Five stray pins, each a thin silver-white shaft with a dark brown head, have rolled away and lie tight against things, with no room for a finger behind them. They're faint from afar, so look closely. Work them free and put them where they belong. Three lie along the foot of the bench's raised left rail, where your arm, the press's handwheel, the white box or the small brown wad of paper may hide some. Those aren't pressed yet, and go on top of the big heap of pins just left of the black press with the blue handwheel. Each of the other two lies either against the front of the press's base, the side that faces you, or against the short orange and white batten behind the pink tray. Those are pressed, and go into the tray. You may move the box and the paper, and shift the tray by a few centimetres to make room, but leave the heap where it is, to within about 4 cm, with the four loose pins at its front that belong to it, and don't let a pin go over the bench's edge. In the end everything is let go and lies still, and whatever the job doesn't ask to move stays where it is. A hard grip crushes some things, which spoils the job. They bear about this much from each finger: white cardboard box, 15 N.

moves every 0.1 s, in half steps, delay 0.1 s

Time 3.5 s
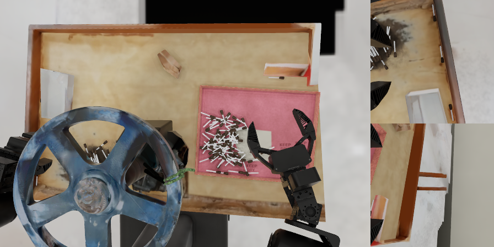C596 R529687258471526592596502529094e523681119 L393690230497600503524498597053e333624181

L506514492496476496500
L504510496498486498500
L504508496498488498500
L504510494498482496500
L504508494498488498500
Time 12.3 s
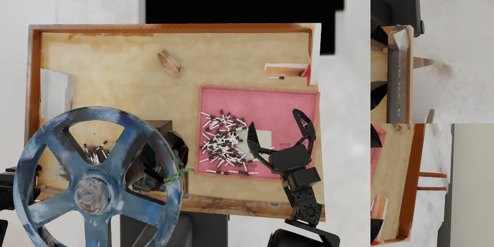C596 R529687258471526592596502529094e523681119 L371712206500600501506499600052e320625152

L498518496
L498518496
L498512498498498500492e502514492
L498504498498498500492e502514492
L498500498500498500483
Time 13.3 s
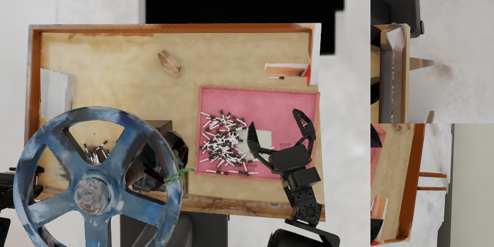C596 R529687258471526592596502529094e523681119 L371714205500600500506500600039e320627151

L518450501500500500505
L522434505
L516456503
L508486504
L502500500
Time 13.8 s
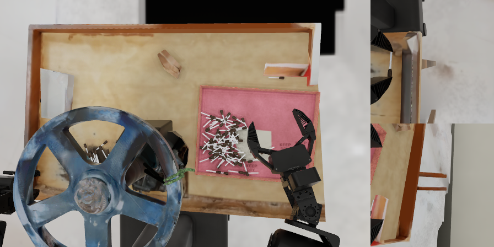C596 R529687258471526592596502529094e523681119 L374704205500600500506500600039e320626152

hold
L530498507500502494500
L561496515497506488500
L587494522497508482500
L599492525499510478500
L605492525497510478500
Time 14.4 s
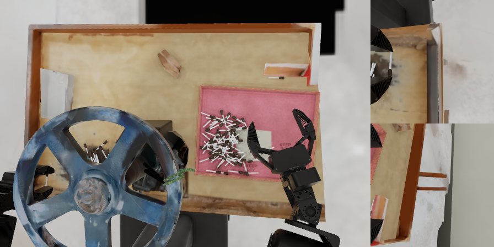C596 R529687258471526592596502529094e523681119 L387704208509600498510501599039e324633159

L605492527497510478500
L591502524499508482500
L577510520499506486500e541550528
L557528513498504492500e537548518
L542542506
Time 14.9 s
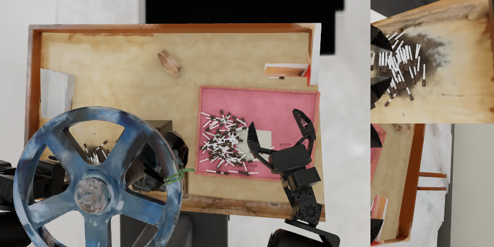C596 R529687258471526592596502529094e523681119 L410704214524597496518500598039e333644169

L522540503
L514530499
L504516500500500498514
L502506498500500498514
L498502498500500500512
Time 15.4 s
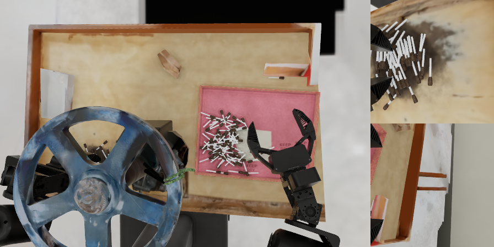C596 R529687258471526592596502529094e523681119 L415711214525597495518500598044e337649170

L500502498500500500505
hold
hold
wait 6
L492474506
L485450513502498502500
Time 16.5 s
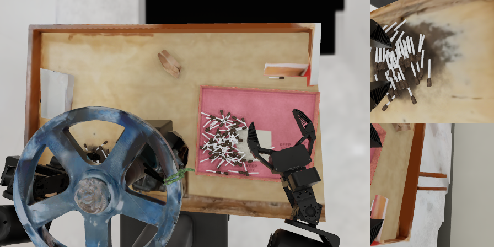C596 R529687258471526592596502529094e523681119 L414711214526597495518500598052e337649170

L465454530516494505460
L454470538526494509460
L446488539529492511460
L446498537531492511476
L443504533531490511488
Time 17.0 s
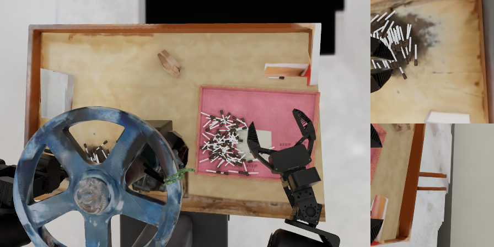C596 R529687258471526592596502529094e523681119 L404703223519597515513483598007e332643167

L443504533531490511500
L444506535531490513500
L440508535531490513500
L442518535524492509500
L440526537518494507500
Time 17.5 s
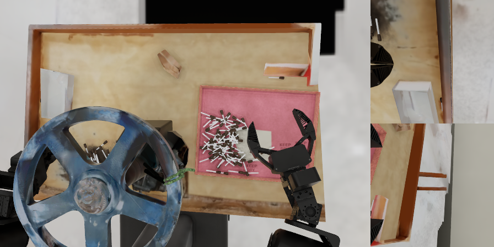C596 R529687258471526592596502529094e523681119 L390703233508590544508456589000e327640159

L444536539508496506500
L448542539
L469526525
L484508509
hold
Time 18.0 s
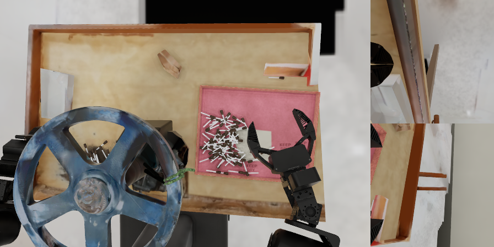C596 R529687258471526592596502529094e523681119 L379710241504587549507451587000e325639155

hold
L501510516
L501520530
L504516534
L503508530
L510500538
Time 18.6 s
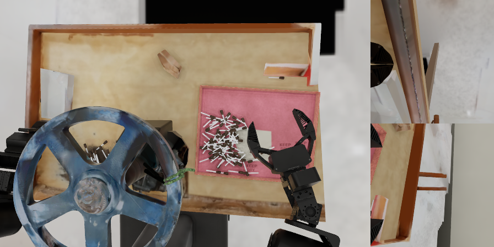C596 R529687258471526592596502529094e523681119 L379713246504587549507451587000e327641158

L516498543
L520498551
L523498555
L523498557
L525496557
